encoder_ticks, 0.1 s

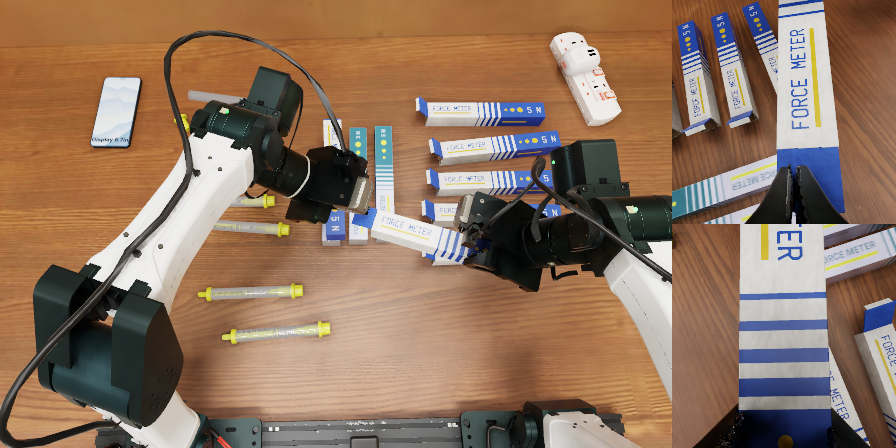R joints 2 75 59 -62 -27 -67, 247 -167 160, 16 47 -87, 94 -33 0, 32. L joints -21 107 87 -60 50 89, 311 -5 184, -16 -76 -63, -93 33 -16, 3. Camera 68 26 801, 34 0 -94, -3 -100 -1
2068,2906,2716,1343,1738,1289,32,1814,3266,3037,1368,2622,3059,3

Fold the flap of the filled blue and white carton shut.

2068,2906,2716,1343,1738,1289,29,1823,3268,2999,1409,2624,3064,2
